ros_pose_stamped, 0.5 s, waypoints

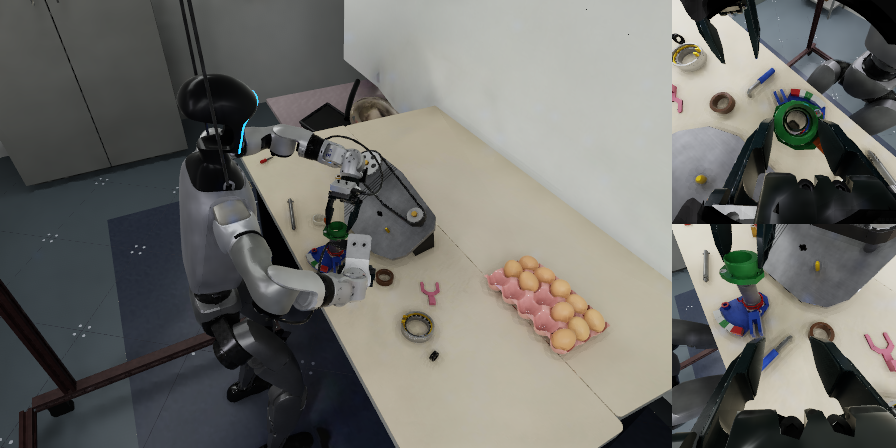R 246 -164 77, 39 72 -58, 87 -49 -1, 47. L 257 -24 86, -50 -54 -67, -74 67 1, 47. Camera -68 -805 863, 28 68 -67, 93 -38 0
right_pose: {position: {x: 0.2462, y: -0.1638, z: 0.0768}, orientation: {x: -0.767, y: -0.446, z: -0.394, w: 0.238}}
right_gripper: {position: 0.0471}
left_pose: {position: {x: 0.2569, y: -0.0236, z: 0.0864}, orientation: {x: 0.372, y: -0.836, z: 0.161, w: 0.370}}
left_gripper: {position: 0.0472}

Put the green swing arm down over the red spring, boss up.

right_pose: {position: {x: 0.2462, y: -0.1636, z: 0.0769}, orientation: {x: -0.768, y: -0.446, z: -0.394, w: 0.237}}
right_gripper: {position: 0.0484}
left_pose: {position: {x: 0.2554, y: -0.0294, z: 0.0894}, orientation: {x: 0.363, y: -0.840, z: 0.169, w: 0.366}}
left_gripper: {position: 0.0039}
